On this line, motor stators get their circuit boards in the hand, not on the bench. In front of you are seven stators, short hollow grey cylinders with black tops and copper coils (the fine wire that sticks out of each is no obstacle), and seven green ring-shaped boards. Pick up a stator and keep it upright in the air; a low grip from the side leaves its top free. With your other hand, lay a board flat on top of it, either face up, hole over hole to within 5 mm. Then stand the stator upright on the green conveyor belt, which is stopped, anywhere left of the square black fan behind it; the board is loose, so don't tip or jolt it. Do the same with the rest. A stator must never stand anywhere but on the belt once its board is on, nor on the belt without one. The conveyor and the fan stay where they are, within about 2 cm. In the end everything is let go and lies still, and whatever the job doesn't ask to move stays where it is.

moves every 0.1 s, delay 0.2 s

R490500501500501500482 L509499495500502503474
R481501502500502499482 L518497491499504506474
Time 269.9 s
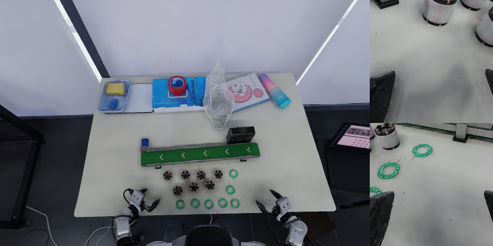C562 R586752294448537577585508553080e582719224 L462764297560549563578478442080e452723228

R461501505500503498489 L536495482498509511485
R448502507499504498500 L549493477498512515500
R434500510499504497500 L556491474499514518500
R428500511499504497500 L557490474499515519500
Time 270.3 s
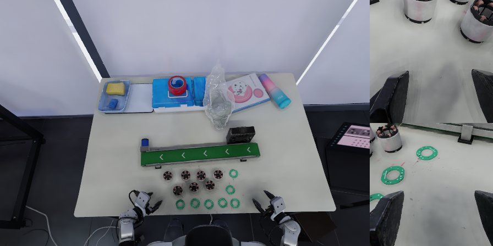C562 R581753295452538579586507550063e580720221 L467763294560554560577481440055e453722224

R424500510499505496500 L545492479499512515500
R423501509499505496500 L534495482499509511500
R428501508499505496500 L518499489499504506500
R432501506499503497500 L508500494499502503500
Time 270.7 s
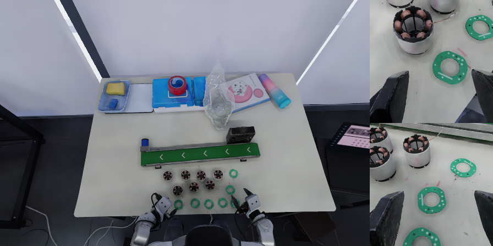C562 R555754298460540582591504542062e570723216 L487760286557567548568495427055e453719219

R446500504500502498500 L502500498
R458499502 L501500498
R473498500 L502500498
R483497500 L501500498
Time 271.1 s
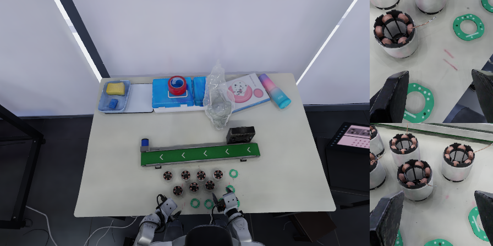C562 R538755300467543584593501536062e561727217 L490760284555570546567496426055e453719219

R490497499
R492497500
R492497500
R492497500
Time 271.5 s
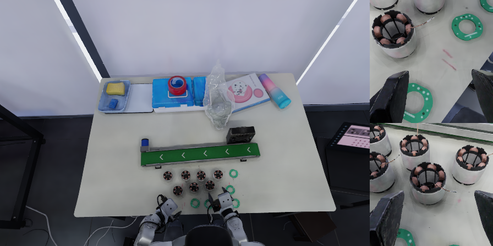C562 R534755300468544584593500536062e559728217 L490759284555570546566497425055e453719219

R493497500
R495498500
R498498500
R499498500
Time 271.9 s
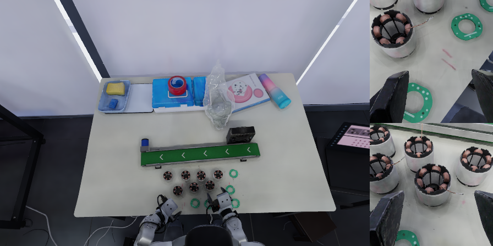C562 R532755300467544584593500537062e559728217 L490760284555570546566497425055e453719219

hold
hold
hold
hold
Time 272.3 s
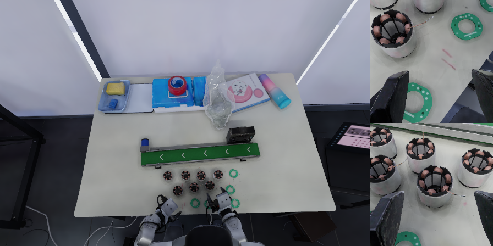C562 R532755300467543584593500537062e559728218 L490760284555570546566497425055e453719219

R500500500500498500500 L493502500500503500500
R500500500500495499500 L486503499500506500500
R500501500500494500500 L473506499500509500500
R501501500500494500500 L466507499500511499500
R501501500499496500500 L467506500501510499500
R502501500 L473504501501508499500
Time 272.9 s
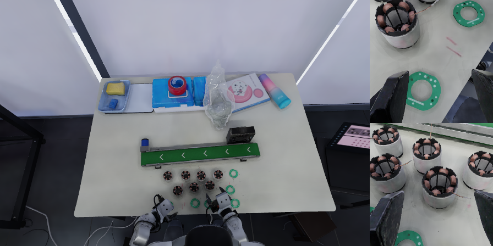C562 R531754300463543582591500542062e560728218 L486761283557570542561497421055e451717219

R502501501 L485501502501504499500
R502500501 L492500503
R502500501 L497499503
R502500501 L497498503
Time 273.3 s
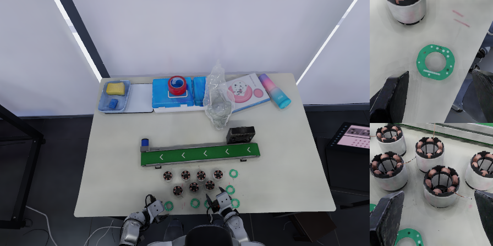C562 R530755299460544580589500545062e561728219 L477763282562570535552497414055e447714221

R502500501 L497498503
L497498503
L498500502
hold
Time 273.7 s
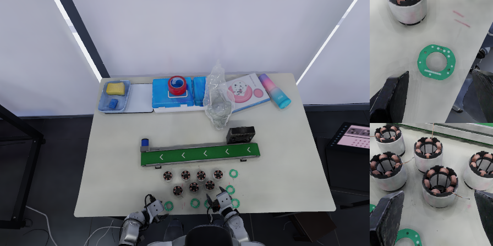C562 R531755300460544580589500545062e562728219 L477763282562570535552497415055e447714221

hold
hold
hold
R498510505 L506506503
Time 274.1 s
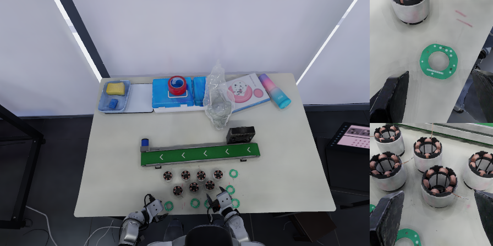C562 R531755300460544580589500545062e562728219 L476763283562570536552497415055e447715222

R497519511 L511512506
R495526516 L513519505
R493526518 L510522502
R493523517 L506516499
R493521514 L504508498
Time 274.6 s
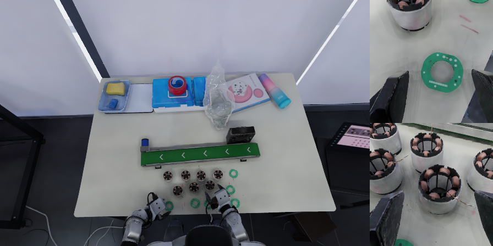C562 R529760304459543580589500546062e561730223 L479766285563569536552497415055e449717224

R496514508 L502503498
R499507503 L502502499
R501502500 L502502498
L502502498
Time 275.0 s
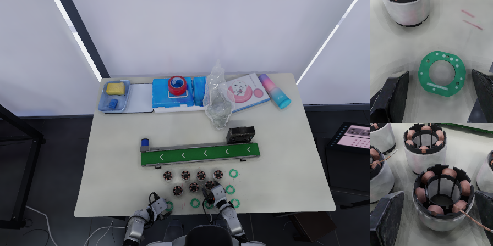C562 R527766308459544580589501545062e559732229 L480769285562570536552497415055e449719224

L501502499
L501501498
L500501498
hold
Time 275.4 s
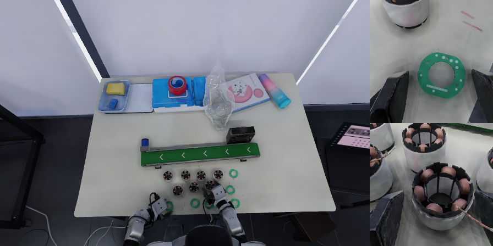C562 R527766308459544580589501545062e559732229 L480769285562569536552498415055e450719225

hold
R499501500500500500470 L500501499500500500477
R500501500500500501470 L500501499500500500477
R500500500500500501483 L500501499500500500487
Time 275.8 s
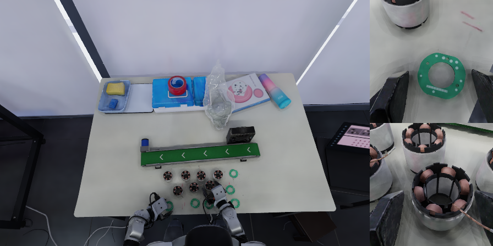C562 R527766308459544580589500545062e559732229 L480769285562569536552498415055e450719225

R500500500500500500490 L500500499499500500491
R500501500500500500490 L500500500500500500491
R500500500500500500490 L500500500500500500491
R500492500 L500490499
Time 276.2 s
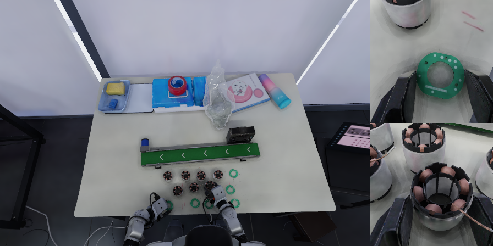C562 R527766308459543580589500545044e559732229 L480769286562569537552498415041e449719224

R500483499 L499479499
R500465500 L508461508
R499449504502499500490 L517448520503501499490
R498457520502491501490 L536451532502503499490
R498472535502484501490 L549460539501503500490
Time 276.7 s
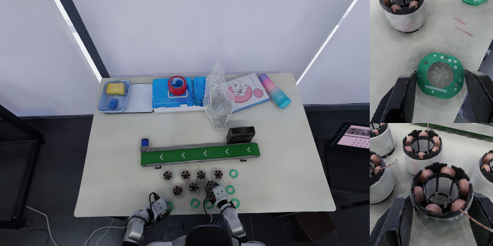C562 R528760308460545580590500544044e559732229 L481762285562571535552496415041e448717226

R501489536501485501490 L557470539499504500490
R502500526498489501490 L557477535497503501490
R502502513498495501490 L552481533497503501490
R501498508 L548483532497502502490
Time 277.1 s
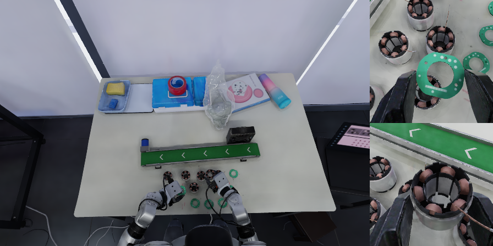C562 R527751318448544573582499558044e563732241 L498747301565568534547499412041e450721245

R500495504 L534489526498501502490
R500493504503500501490 L525491521
R500492504503499502490 L510495513
R500492504503499501490 L505494509
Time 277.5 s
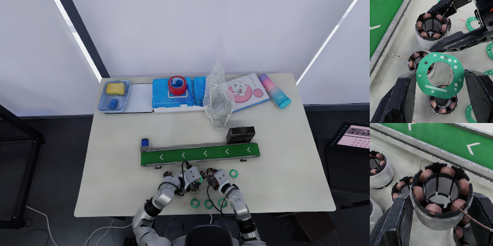C562 R527753320446547570580501560044e564732244 L515741311566570529544496410041e461721266

R500494503 L500494507
R501497502 L501493507503500500490
R500498501 L501492507504500500490
R500498501 L501492507504500500490
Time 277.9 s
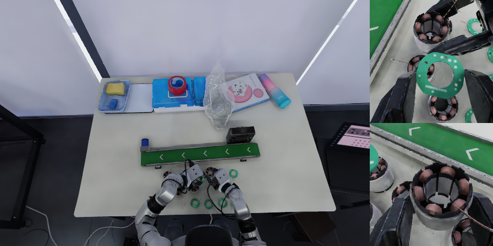C562 R527752320445545571579501561044e564732244 L516742312565571527544494410041e463721268

L501494505
L501496503
L501497502
L500498501
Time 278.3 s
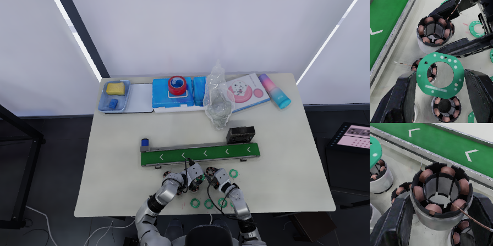C562 R527751321445544571579501561044e564732244 L516740313565571529544496410041e463720269

hold
hold
hold
hold
